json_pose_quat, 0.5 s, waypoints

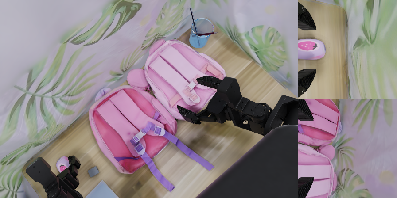R 273 -213 225, 82 15 -55, 16 -99 -2, 105. L 412 251 74, 54 -3 -84, -5 -100 0, 78. Camera 177 48 987, 21 -20 -96, -70 -71 0
{"right": {"position": [0.273, -0.213, 0.225], "rotation": [0.048, -0.879, -0.066, -0.470], "gripper": 0.105}, "left": {"position": [0.412, 0.251, 0.074], "rotation": [0.009, 0.958, -0.025, 0.284], "gripper": 0.078}}

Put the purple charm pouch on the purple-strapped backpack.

{"left": {"position": [0.414, 0.251, 0.017], "rotation": [0.009, 0.959, -0.026, 0.282]}}
